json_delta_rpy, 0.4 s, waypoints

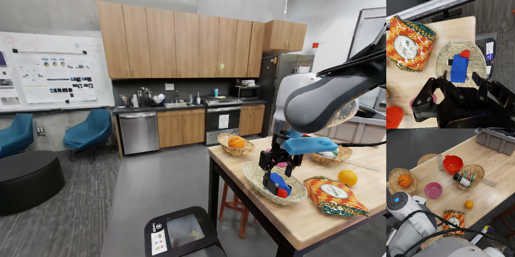R 343 29 72, 0 0 -100, 31 95 0, 77. Camera 63 500 414, 85 -42 -33, -45 -89 -1

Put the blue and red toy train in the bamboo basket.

{"arm": {"position": {"x": -2.4, "y": -0.4, "z": -35.8}, "rotation": {"roll": 0.0, "pitch": 0.1, "yaw": -0.2}, "grip": 0.88}}
